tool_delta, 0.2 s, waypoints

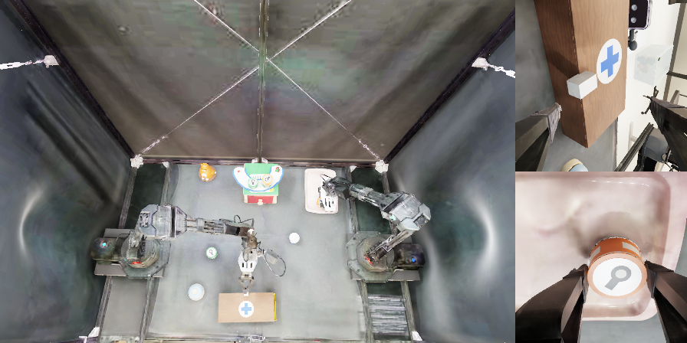R 307 1232 443, 0 100 1, 0 1 -100, 43. L -28 1159 88, 0 62 -79, 1 -79 -62, 73. Camera 1258, 1 90 43, 100 -1 0

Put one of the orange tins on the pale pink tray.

R500500500500499501522 L500502499499500500500
